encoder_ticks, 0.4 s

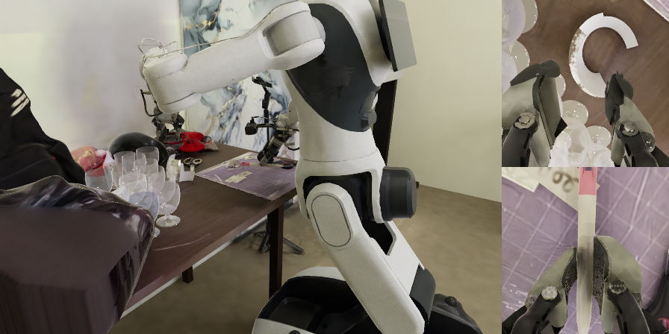R joints -80 -48 28 -131 -76 46 66, 247 -79 43, 48 20 -85, 40 -92 1, 11. L joints 19 -48 -22 -92 19 -19 -74, 465 148 165, 14 -27 -95, -90 -43 0, 32. Camera -392 1116 541, 47 -81 -35, -87 -50 0
1140,1503,2371,556,1183,2571,2801,11,2266,1499,1800,1003,2264,1827,1210,32

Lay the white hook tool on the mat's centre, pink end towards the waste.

1083,1396,2433,603,1058,2651,2878,0,2266,1499,1800,1003,2264,1827,1210,32
